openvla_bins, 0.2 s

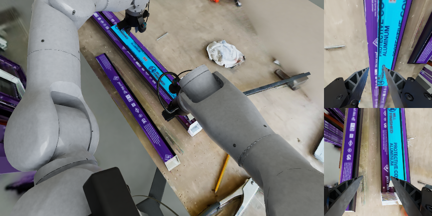R 50 11 727, -17 21 96, 82 -51 26, 65. L -134 -336 914, -18 24 95, -80 53 -28, 36. Camera 735, 0 -48 -88

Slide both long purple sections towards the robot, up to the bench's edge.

99 149 117 130 127 132 219 141 122 132 139 120 132 27
